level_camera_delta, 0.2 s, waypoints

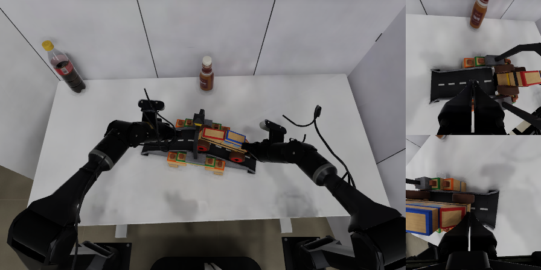R 150 773 308, -45 82 35, 86 51 -9, 0. L -104 718 358, 37 82 44, 93 -28 -25, 0. Camera 852, 0 90 43, 100 0 0

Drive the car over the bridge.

R475478512504501501500 L502500500500500500500
